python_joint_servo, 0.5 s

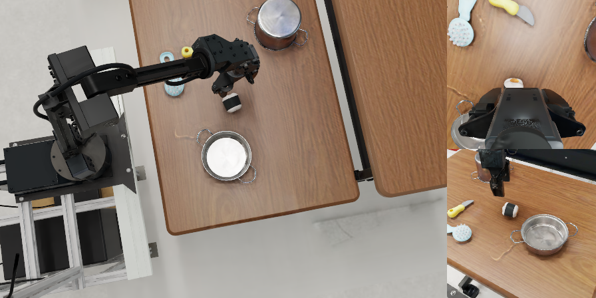R joints 15 13 17 1 58 -97, 312 88 82, -1 0 -100, 93 36 -1, 51. Camera 245 -146 895, 3 13 -99, 98 -19 0
arm.servo_j([0.267, 0.233, 0.296, 0.013, 1.017, -1.686])
arm.gripper.move(0.051)

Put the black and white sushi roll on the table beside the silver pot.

arm.servo_j([0.194, 0.286, 0.432, 0.015, 0.809, -1.669])
arm.gripper.move(0.052)
